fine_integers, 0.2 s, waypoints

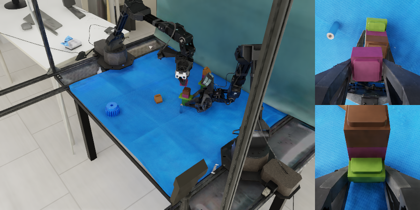R 73 -61 18, -44 79 -42, 88 48 -1, 31. L 51 -44 139, -1 -2 -100, 83 56 -2, 31. Camera -711 -804 891, 48 60 -64, 78 -63 0
7321,-6052,1793,-10599,-17792,-6594,3109,5078,-4416,13946,14675,27760,-290,3069

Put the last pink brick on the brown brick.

7535,-5885,1891,-10634,-17747,-6663,1562,5507,-4901,13068,15779,27207,-146,1562
